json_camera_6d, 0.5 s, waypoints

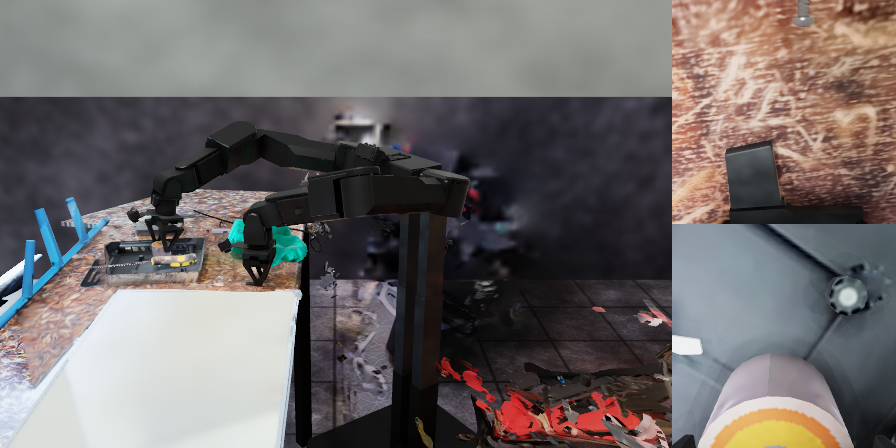R -482 57 1779, -14 96 23, -64 -27 72, 63. L -193 140 1648, 1 94 35, 15 -34 93, 41. Base. Camera 709, 0 -94 -34
{"right": {"position": [-0.482, 0.057, 1.779], "rotation": [-0.752, 0.046, -0.658, -0.644, -0.268, 0.717], "gripper": 0.063}, "left": {"position": [-0.193, 0.140, 1.648], "rotation": [-0.989, -0.039, 0.144, 0.148, -0.344, 0.927], "gripper": 0.041}, "base": [0.000, 0.000, 0.000]}

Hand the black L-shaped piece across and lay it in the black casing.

{"right": {"position": [-0.448, -0.009, 1.744], "rotation": [-0.637, -0.084, -0.766, -0.752, -0.151, 0.642], "gripper": 0.058}, "left": {"position": [-0.183, 0.098, 1.649], "rotation": [-0.947, -0.250, 0.202, 0.296, -0.431, 0.852], "gripper": 0.037}, "base": [0.000, 0.000, -0.001]}
